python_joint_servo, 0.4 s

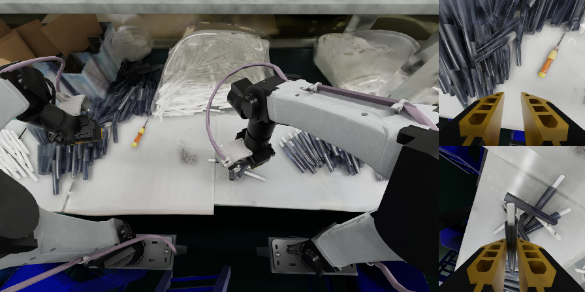R joints 31 96 67 -65 -4 -87, 234 -76 82, -9 3 -100, 88 47 -6, 12. L joints 31 90 65 -52 5 18, 284 384 109, 24 5 -97, 22 -98 1, 23. Camera 11 2 573, 48 2 -88, 2 -100 -1
right.servo_j([0.538, 1.682, 1.177, -1.128, -0.065, -1.516])
right.gripper.move(0.012)
left.servo_j([0.534, 1.571, 1.141, -0.910, 0.091, 0.307])
left.gripper.move(0.023)

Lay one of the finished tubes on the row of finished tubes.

right.servo_j([0.183, 1.704, 1.291, -1.218, -0.018, -1.022])
right.gripper.move(0.000)
left.servo_j([-0.011, 1.446, 1.019, -1.019, -0.030, -0.177])
left.gripper.move(0.028)
